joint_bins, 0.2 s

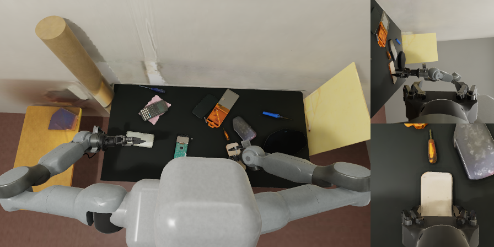R joints 22 14 -107 122 104 -25 36, 259 -302 18, 13 3 -99, 31 -95 1, 77. L joints 30 -10 48 -91 -99 35 79, 275 201 287, 6 -99 11, -9 11 99, 80. Camera 63 -2 1274, 29 0 -96, 4 -100 1

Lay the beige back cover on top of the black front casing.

134 131 135 142 154 132 153 191 128 128 128 128 128 128 128 227
